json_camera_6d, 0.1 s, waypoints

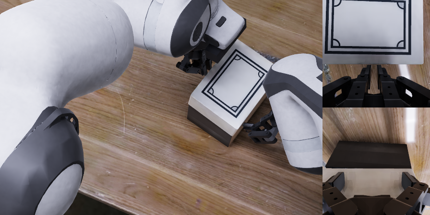R 203 6 1026, -41 -3 91, -61 75 -25, 85. L 88 -87 1029, 17 46 87, -60 75 -28, 10. Camera 1046, 0 -42 -91
{"right": {"position": [0.203, 0.006, 1.026], "rotation": [0.679, 0.656, 0.330, -0.606, 0.755, -0.252], "gripper": 0.085}, "left": {"position": [0.088, -0.087, 1.029], "rotation": [0.778, 0.479, -0.407, -0.604, 0.747, -0.277], "gripper": 0.010}}

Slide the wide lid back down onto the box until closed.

{"right": {"position": [0.190, -0.015, 1.029], "rotation": [0.674, 0.666, 0.319, -0.599, 0.745, -0.292], "gripper": 0.085}, "left": {"position": [0.108, -0.084, 1.043], "rotation": [0.760, 0.456, -0.463, -0.616, 0.731, -0.292], "gripper": 0.010}}
